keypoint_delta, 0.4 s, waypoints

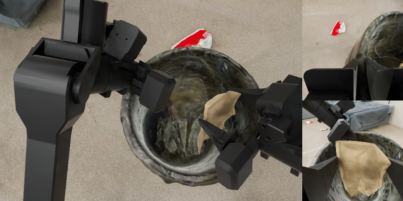R 104 361 154, -67 41 62, 70 7 71, 71. L -16 419 260, 52 71 47, 79 -17 -59, 5. Camera 817, -1 90 43, 100 1 0

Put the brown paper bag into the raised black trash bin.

R470532542520540489487492494 L500500500496501503504499497
